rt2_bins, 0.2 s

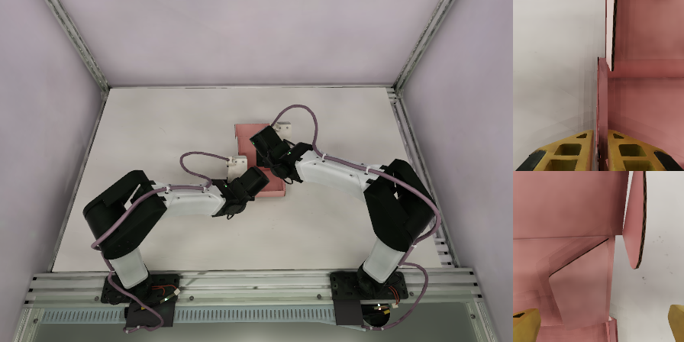R 371 -82 105, 68 -7 -73, -4 -100 7, 85. L 307 50 38, 69 1 -73, 1 -100 -1, 6. Camera -112 -3 852, 49 -1 -87, -1 -100 0

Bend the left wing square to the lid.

0 130 128 127 128 128 128 20 128 128 128 128 128 128 244
